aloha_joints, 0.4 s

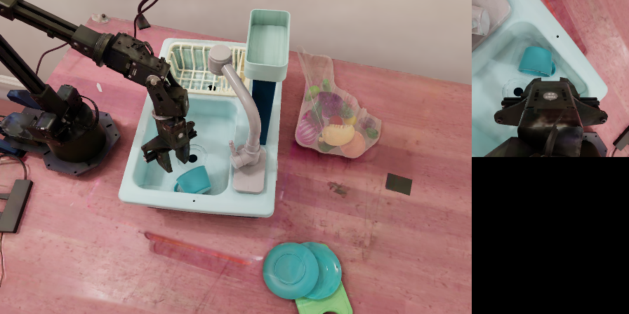R joints 0 -12 35 -19 61 42, 243 -45 134, 10 -29 -95, -56 -80 18, 28. Camera 419 -315 663, -12 48 -87, 97 24 0
[-0.007, -0.203, 0.615, -0.329, 1.071, 0.728, 0.52]

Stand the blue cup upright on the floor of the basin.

[-0.010, -0.159, 0.643, -0.320, 1.029, 0.886, 0.52]
